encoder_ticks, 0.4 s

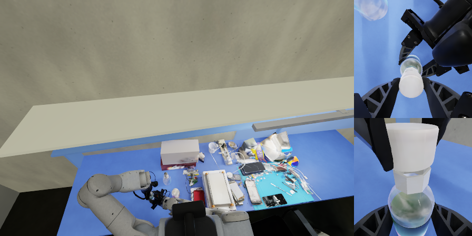R joints -75 -84 18 -79 21 14 -13, 320 245 31, 50 74 -45, 83 -56 0, 43. L joints -38 -49 75 -117 -64 31 -20, 316 244 124, 0 -1 -100, -99 -13 0, 32. Camera -72 34 1288, 69 -5 -73, -11 -99 -4
1200,1094,2255,1154,2285,2208,1902,43,1612,1486,2904,713,1319,2403,1823,32

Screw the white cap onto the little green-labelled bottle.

1200,1094,2255,1154,2285,2208,1902,26,1640,1480,2894,723,1317,2402,1840,15
